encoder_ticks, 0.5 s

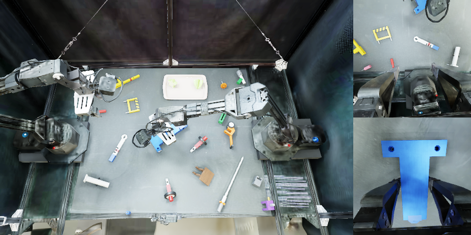R joints -3 37 -13 2 67 -35, 22 26 25, -2 -2 -100, 85 52 -3, 44. L joints 13 -32 24 -2 86 11, 48 252 272, 1 -22 -98, -100 -2 -1, 61. Camera -319 -5 974, 41 -2 -91, -2 -100 2
2009,2464,1895,2065,2810,1655,44,2192,1681,2319,2029,3025,2171,61

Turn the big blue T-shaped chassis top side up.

2008,2446,1883,2064,2815,1657,0,2192,1681,2319,2029,3025,2171,61
